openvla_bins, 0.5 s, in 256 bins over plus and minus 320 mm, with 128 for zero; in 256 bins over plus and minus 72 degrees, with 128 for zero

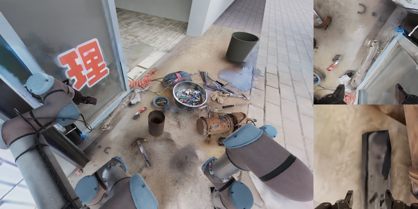R 617 293 992, -2 47 88, 4 -88 47, 58. L -395 -9 742, 0 20 98, -100 -4 1, 87. Camera 981, 3 -66 -75

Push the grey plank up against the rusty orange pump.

128 140 137 126 128 128 1 128 128 128 128 128 128 254
